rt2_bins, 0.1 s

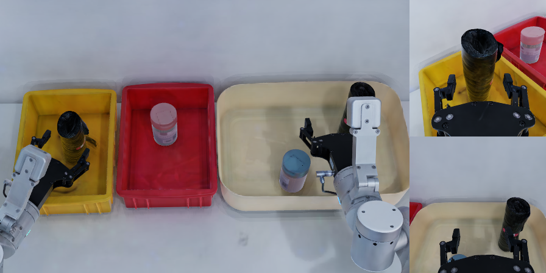R 670 -227 176, 94 9 -34, 9 -100 0, 69. L 660 235 107, 93 -33 -16, -36 -91 -21, 69. Camera 96 -25 1039, 54 1 -84, 2 -100 0

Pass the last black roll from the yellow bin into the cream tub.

0 128 128 128 128 128 128 1 134 126 127 128 128 128 15
